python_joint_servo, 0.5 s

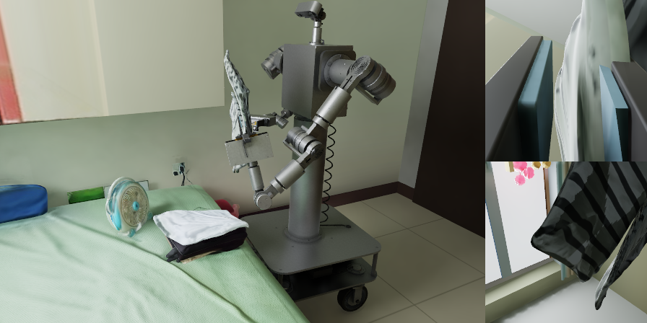R joints 52 -86 71 101 -43 37 32, 215 -218 490, 75 65 8, -66 75 3, 82. L joints -125 -96 75 -17 -144 119 83, 438 273 636, 14 -30 94, -93 30 23, 11. Camera 855 1408 923, -33 -88 -34, -94 35 0
right.servo_j([0.901, -1.493, 1.245, 1.763, -0.755, 0.640, 0.556])
right.gripper.move(0.082)
left.servo_j([-2.176, -1.668, 1.316, -0.290, -2.511, 2.073, 1.457])
left.gripper.move(0.011)

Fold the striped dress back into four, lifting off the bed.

left.servo_j([-2.180, -1.648, 1.341, -0.260, -2.512, 2.067, 1.338])
left.gripper.move(0.000)
